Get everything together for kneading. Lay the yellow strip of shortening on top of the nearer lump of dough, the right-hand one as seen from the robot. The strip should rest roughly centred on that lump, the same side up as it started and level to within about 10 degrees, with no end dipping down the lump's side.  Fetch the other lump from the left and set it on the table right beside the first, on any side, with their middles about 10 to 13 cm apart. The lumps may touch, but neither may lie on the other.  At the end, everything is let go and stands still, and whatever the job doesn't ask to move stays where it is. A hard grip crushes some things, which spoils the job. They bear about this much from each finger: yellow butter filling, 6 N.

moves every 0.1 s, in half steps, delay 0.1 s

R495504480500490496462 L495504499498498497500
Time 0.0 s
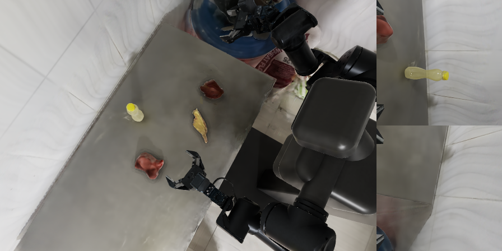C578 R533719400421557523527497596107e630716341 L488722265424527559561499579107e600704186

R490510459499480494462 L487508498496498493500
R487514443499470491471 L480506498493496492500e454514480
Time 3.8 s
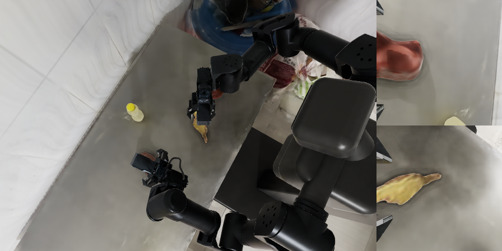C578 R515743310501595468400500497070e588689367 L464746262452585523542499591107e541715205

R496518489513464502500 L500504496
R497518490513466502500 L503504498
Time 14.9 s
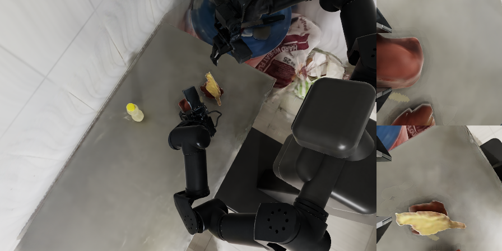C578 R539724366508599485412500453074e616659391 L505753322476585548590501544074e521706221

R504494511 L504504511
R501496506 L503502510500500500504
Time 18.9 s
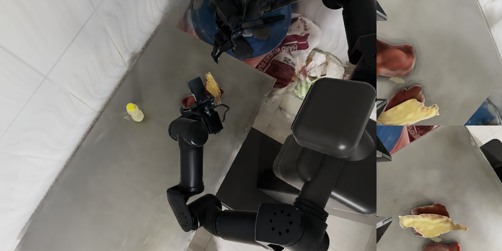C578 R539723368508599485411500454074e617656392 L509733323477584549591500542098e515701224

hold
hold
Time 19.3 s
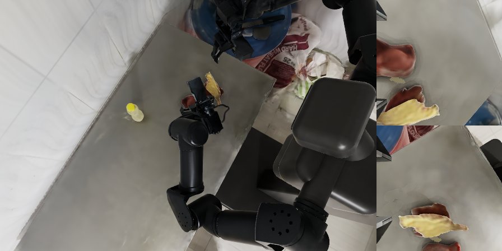C578 R539723368508599485411500454074e617656392 L509733323477584549591500542098e515701224

hold
hold
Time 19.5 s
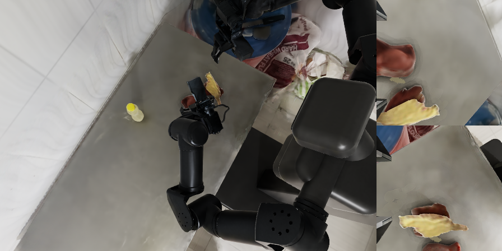C578 R539723368508599485411500454074e617656392 L509733323477584549591501542098e515701224

hold
hold
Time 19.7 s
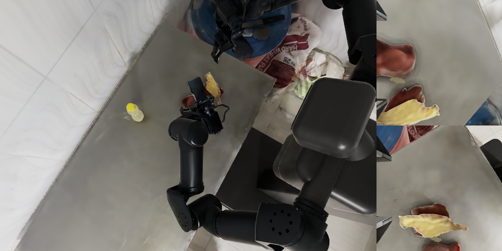C578 R539723368508599485411500454074e617656392 L509733323477584549591501542098e515701224

done
